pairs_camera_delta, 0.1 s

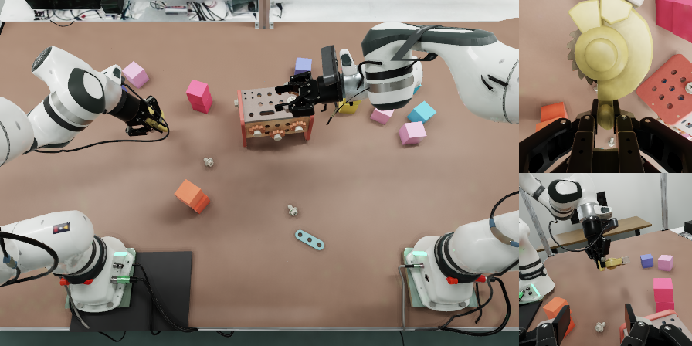R 51 -204 853, -95 12 28, 4 -85 52, 64. L -307 -143 959, 46 29 84, 59 -81 -4, 18. Camera 1040, 0 -35 -94

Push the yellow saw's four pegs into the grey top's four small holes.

R: position x=-2 y=-1 z=+2 rotation rx=-0.2 ry=-0.1 rz=+0.1 grip=-1 | L: position x=+40 y=-6 z=-9 rotation rx=-2.7 ry=+4.0 rz=-3.1 grip=-18
